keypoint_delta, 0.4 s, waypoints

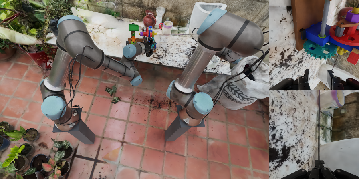R 543 824 980, -5 69 72, 0 -72 69, 3. L 162 818 847, 60 47 65, -5 -79 61, 40. Camera 944, 2 87 50, 100 -2 0

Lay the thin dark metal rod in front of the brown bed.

R488500500499497503500503496 L500500500500500500500500500
